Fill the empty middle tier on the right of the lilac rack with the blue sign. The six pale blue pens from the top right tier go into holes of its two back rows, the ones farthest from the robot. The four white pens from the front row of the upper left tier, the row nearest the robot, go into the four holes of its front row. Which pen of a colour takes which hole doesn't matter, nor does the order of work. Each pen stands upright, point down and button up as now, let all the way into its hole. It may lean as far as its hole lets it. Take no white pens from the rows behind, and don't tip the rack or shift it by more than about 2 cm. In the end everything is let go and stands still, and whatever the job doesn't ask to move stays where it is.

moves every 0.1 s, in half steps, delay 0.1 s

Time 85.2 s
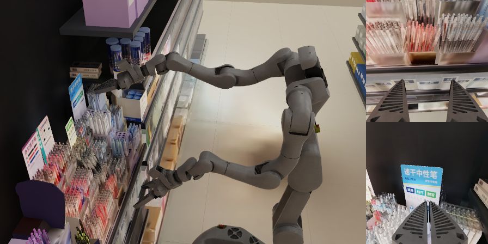C534 R395743674407532480479498598005e556734676 L450843592426566514519501598119e591782555 E500524

R523448502495500507496
R538464497495500507496
R555492490
R564510485
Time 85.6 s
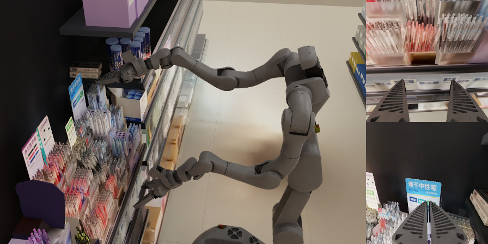C534 R402732673406526480479498598005e559740676 L450843592426566514519501598119e591782555 E500524

R572518481
R578516480498500500496
R572534483
R565554487500500502496
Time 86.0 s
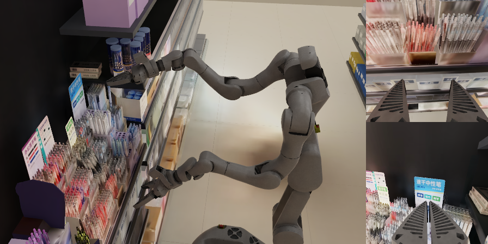C534 R416733669405524479478498598005e567752675 L450843592426566514519501598119e591782555 E500524

R539582493500502502496
R516604499498502502496
R504612501499500504496
R500616502
